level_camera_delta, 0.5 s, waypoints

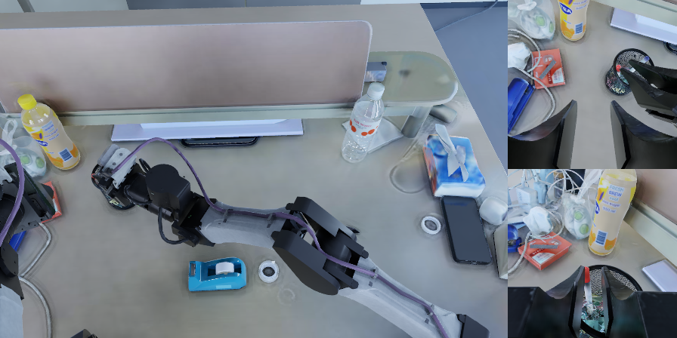R -318 642 430, -89 -12 43, 45 -17 88, 18. L -375 554 328, -19 41 89, 95 -15 27, 36. Camera 762, 0 82 57, 100 0 0

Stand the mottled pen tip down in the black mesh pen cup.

R550436488488500474518 L500500500500500500499
